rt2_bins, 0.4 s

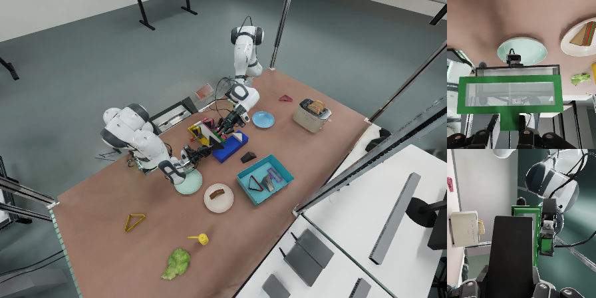R 338 -169 234, 23 93 30, 0 -31 95, 45. L 334 -108 311, -6 -87 -49, 100 -6 -3, 22. Camera 871 -572 1204, -40 38 -83, 68 73 0

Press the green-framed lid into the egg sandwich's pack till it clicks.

0 128 128 128 128 128 128 240 128 121 122 127 129 130 254
